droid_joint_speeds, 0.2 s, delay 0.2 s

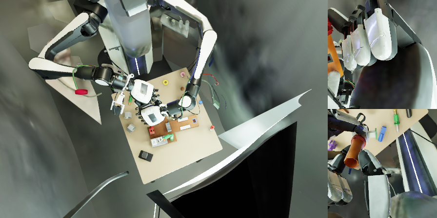R joints 15 -46 34 -2 -39 -71, 349 -71 217, -36 33 -87, -65 -76 -2, 19, tips 44 96 65, 45 50 71, 22 75 5, 35 74 -9, 46 75 -28. L joints 12 -91 94 107 -54 -76, 343 -60 143, -96 -24 -13, 27 -95 -18, 28, tips 39 -100 72, 39 -45 74, 22 -73 14, 36 -74 -2, 51 -73 -16. Camera 766 -135 1452, -26 10 -96, 37 93 0

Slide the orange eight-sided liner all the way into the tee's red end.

[-0.14, 0.01, -0.02, -0.05, 0.14, 0.03, 1.00, 0.000, 0.000, 0.000, 0.000, 0.000, 0.000, 0.000, 0.000, 0.000, 0.000, 0.000, 0.000, 0.000, 0.000, 0.000, 0.00, 0.00, 0.00, 0.00, 0.00, 0.00, 0.86, 0.000, 0.000, 0.000, 0.000, 0.000, 0.000, 0.000, 0.000, 0.000, 0.000, 0.000, 0.000, 0.000, 0.000, 0.000]
